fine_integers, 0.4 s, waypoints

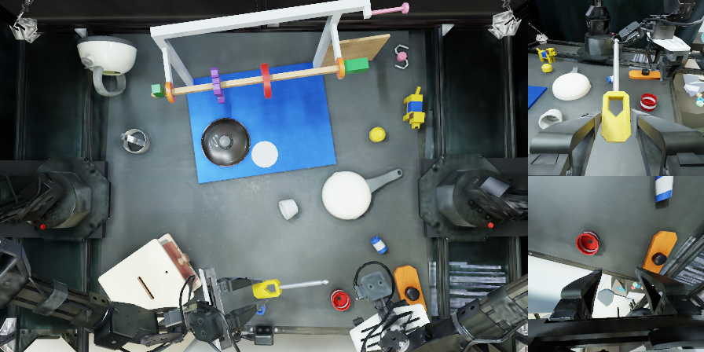R -258 -250 68, 0 -1 -100, 34 -94 1, 63. L -186 5 147, 21 -94 -27, -97 -23 3, 31. Camera 3 -10 870, 6 1 -100, 0 -100 -1
-25770,-25033,6757,30855,5423,-40,6280,-18610,535,14718,16049,-12513,11869,3098

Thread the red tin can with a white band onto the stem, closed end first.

-24456,-19114,7205,31064,5228,-188,6280,-17965,2502,16791,14140,-11786,12694,2032
